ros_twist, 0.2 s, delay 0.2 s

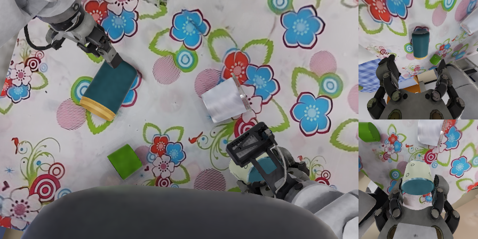R 293 -127 109, 38 35 -86, 65 -76 -2, 75. L 468 181 134, -13 -19 -97, -37 -90 22, 98. Camera 175 -3 1025, 21 2 -98, 11 -99 0

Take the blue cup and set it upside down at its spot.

right_twist: {linear: {x: -0.029, y: -0.076, z: -0.069}, angular: {x: -0.46, y: 0.45, z: 0.07}}
right_gripper: {position: 0.034}
left_twist: {linear: {x: 0.000, y: 0.003, z: -0.002}, angular: {x: -0.01, y: 0.01, z: 0.00}}
left_gripper: {position: 0.098}
